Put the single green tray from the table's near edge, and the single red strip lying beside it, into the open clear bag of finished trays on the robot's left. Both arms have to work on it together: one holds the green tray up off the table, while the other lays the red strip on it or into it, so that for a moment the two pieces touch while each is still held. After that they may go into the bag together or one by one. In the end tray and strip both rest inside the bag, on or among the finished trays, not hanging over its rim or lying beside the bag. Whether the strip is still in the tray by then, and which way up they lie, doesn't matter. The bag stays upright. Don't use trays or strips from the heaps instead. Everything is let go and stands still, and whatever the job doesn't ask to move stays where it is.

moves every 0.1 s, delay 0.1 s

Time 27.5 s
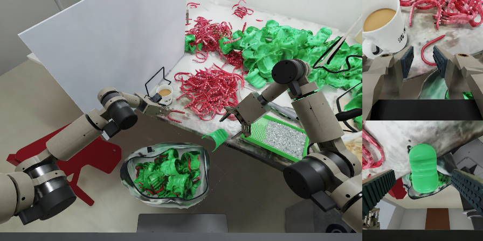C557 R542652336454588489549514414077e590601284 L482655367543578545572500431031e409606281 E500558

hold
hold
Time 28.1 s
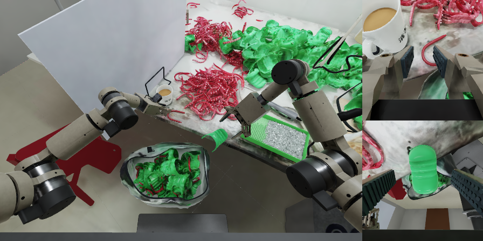C557 R542653336454588489549514414077e592600285 L482656367543578545572500431031e409606281 E500558

Re495501499
Re495501499
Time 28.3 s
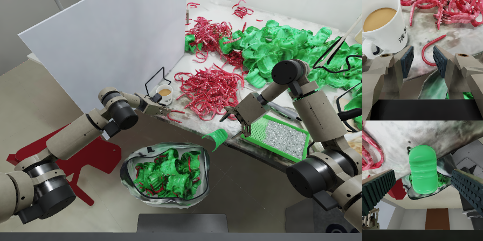C557 R543653336454588489549514414077e592600284 L482656367543578545572500431031e409606281 E500558

R496509499500500501500 L502506502
R492517498 L504512505
R491518497500500501500 L504513505
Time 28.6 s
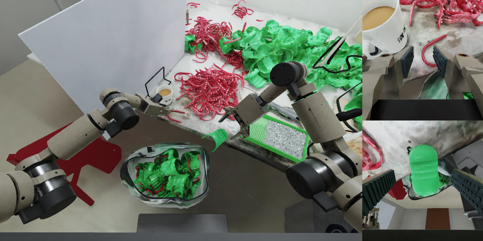C557 R541655336454588489548515414077e592601284 L483657368543578545572500431031e410606281 E500558

R492517497 L504512504
R494515497500499501500 L503510503499500501500e499493507
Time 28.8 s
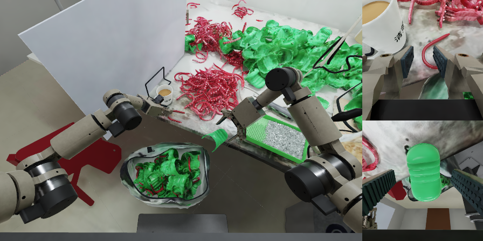C557 R539659336453588489548515414077e591602283 L484660369543578545572500431031e411605282 E500558

R494512498 L503509502e497492508
R495509499500500501500 L501507503
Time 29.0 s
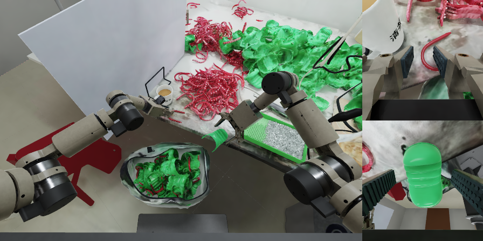C557 R538662335452587489548516414077e591603282 L485662369543579545572500431031e411603283 E500558

R497507499e506503498 L501505502
R499504499e507501500 L501503501
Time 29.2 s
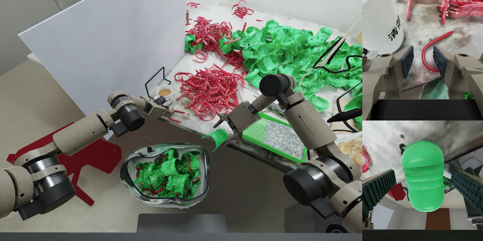C557 R537663335452587489548516414077e591603282 L485664370542579545572500431031e411603284 E500558

R502502499
hold
